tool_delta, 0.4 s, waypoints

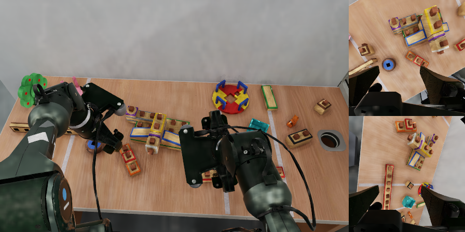R 90 572 308, -8 89 45, -16 -46 87, 99. L -185 612 372, 14 97 22, 83 1 -55, 99. Camera 712, 0 81 58, 100 0 0

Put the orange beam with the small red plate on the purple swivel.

R497502498498499501501 L496549532484500553501
